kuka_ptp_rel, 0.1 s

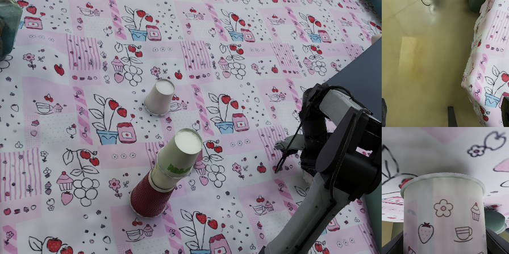R joints -51 123 90 -65 42 -78, 146 -592 80, -59 -34 -73, 50 -86 -1, 61. L joints 14 76 98 -84 6 10, 269 277 322, 46 1 -89, 3 -100 0, 98. Camera 76 199 846, 32 -53 -79, -50 -80 33

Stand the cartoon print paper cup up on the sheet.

R: PTP_REL {A1 0.05, A2 -0.26, A3 0.73, A4 -1.14, A5 0.00, A6 0.07}
R: GRIP(59.3)
